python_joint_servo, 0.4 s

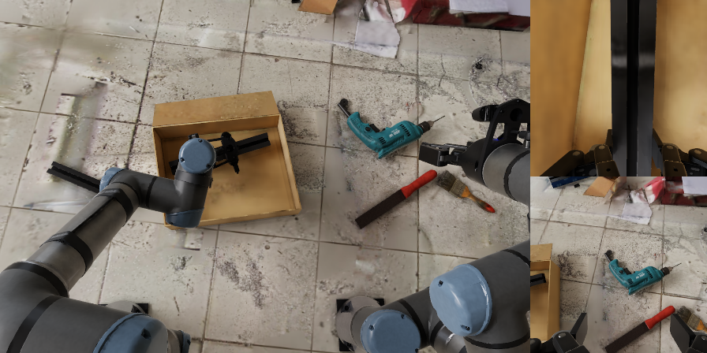R joints -72 -54 -111 -77 81 15, 378 -388 427, 50 1 -87, 1 -100 0, 88. L joints -103 -101 -128 -27 99 59, 467 124 50, 27 9 -96, -91 -30 -28, 41. Camera 151 2 1069, 25 -6 -97, -1 -100 6
right.servo_j([-1.252, -0.936, -1.933, -1.343, 1.421, 0.268])
right.gripper.move(0.088)
left.servo_j([-1.804, -1.769, -2.232, -0.464, 1.720, 1.033])
left.gripper.move(0.041)

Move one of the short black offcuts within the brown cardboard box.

left.servo_j([-1.761, -1.815, -2.257, -0.287, 1.722, 1.176])
left.gripper.move(0.002)
